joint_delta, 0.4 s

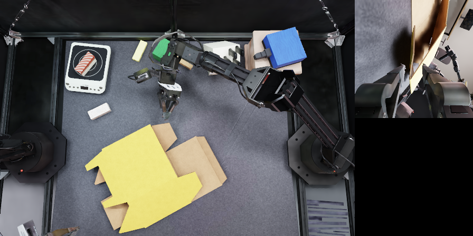R joints -34 55 -40 59 101 -47, 119 38 74, -88 18 -43, -47 -26 84, 25. L joints -74 -11 29 44 84 -109, -200 260 196, 32 -62 -72, 89 45 1, 0. Camera -3 -1 857, 14 0 -99, 0 -100 0

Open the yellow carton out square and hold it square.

R529487559509451475503 L499496500504501498501
